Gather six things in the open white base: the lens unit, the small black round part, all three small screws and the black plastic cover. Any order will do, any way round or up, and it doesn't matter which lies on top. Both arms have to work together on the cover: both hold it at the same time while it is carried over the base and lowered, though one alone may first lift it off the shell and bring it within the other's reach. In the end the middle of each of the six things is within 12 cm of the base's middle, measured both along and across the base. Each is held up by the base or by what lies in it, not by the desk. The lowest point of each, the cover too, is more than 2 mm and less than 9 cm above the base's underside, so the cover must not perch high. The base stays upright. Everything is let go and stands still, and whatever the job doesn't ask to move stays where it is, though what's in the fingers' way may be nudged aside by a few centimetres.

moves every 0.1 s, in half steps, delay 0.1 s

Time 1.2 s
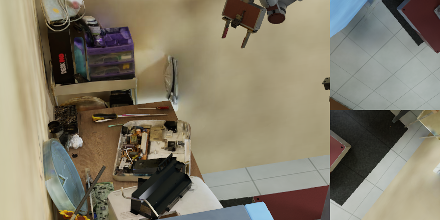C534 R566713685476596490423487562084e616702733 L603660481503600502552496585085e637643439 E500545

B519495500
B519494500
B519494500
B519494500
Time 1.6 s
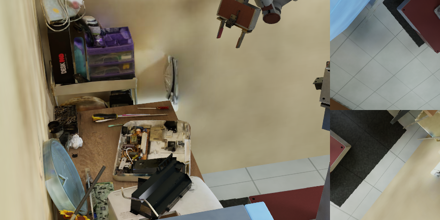C534 R561713685476596490423487562084e611702733 L598660481503600502552496585085e632643439 E500545

B519494500
B519494500
B519494500
B520494500
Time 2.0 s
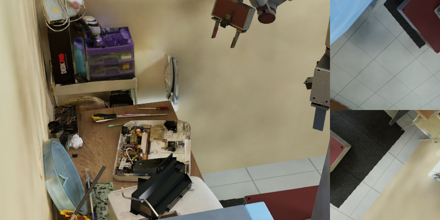C534 R556713685476596490423487562084e606702733 L592660481503600502552496585085e627643439 E500545

B520494500
B519494500
B519494500
B519494500
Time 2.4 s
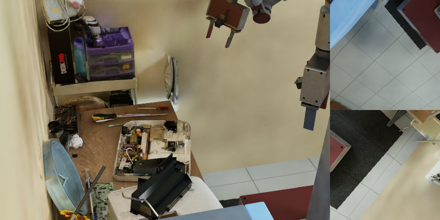C534 R551713686476596490423487562084e601702733 L587660482503600502552496585085e621643439 E500545

B519495499
B519495500
B519495500
B519494500
